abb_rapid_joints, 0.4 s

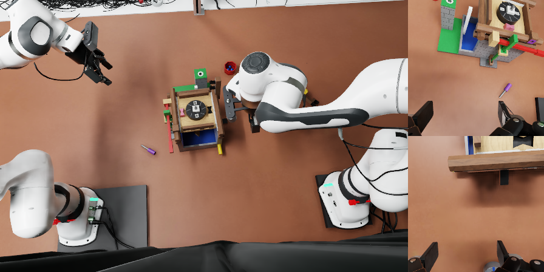R joints 71 -12 -12 -138 -6 120 -30, 238 -163 234, -2 -12 -99, 100 3 -3, 82. L joints -83 -25 71 -133 -10 120 70, 433 351 275, -20 -50 -84, -95 -10 28, 88. Camera -165 28 1171, 35 -1 -94, -6 -100 -1
T_ROB_R: MoveAbsJ [70.7,-11.6,-12.2,-137.6,-6.1,120.1,-29.6], vmax, fine, tool0;
T_ROB_R: g_MoveTo 82.0;
T_ROB_L: MoveAbsJ [-83.3,-25.1,71.0,-132.9,-9.8,120.2,70.5], vmax, fine, tool0;
T_ROB_L: g_MoveTo 88.4;

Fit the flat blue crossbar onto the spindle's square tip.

T_ROB_R: MoveAbsJ [67.2,-18.7,-13.3,-147.0,-10.7,122.0,-28.7], vmax, fine, tool0;
T_ROB_R: g_MoveTo 81.7;
